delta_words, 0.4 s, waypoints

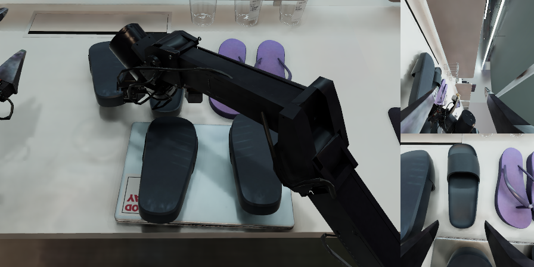R -69 601 579, -1 81 59, 100 1 0, 87. L -323 438 555, 37 1 93, 0 -100 1, 88. Camera 674, 1 79 62, 100 -1 0

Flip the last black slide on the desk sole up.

R right 5 down 11 near 2 tipnear 3 tipright 1 open 1 L open 1
